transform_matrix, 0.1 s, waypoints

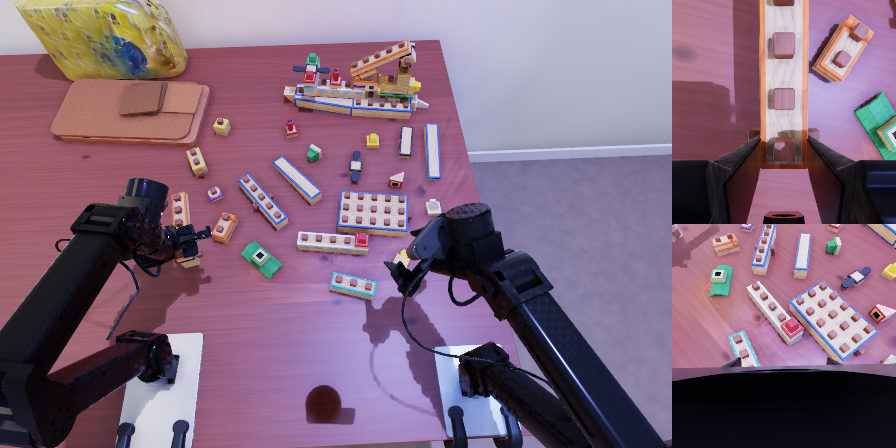R 206 -151 163, 45 55 -70, 77 -63 -1, 81. L 213 283 102, 26 -4 -96, 28 -95 11, 31. Camera -110 -43 851, 47 2 -88, 4 -100 0
right matrix: 0.450 0.774 0.446 0.206 0.542 -0.633 0.552 -0.151 0.710 -0.006 -0.704 0.163; gripper: 0.081
left matrix: 0.925 0.277 0.261 0.213 0.297 -0.954 -0.039 0.283 0.238 0.113 -0.965 0.102; gripper: 0.031

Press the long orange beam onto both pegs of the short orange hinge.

right matrix: 0.446 0.775 0.446 0.205 0.545 -0.631 0.551 -0.152 0.710 -0.003 -0.705 0.165; gripper: 0.082
left matrix: 0.964 0.010 0.265 0.210 0.027 -0.998 -0.061 0.273 0.264 0.066 -0.962 0.093; gripper: 0.000
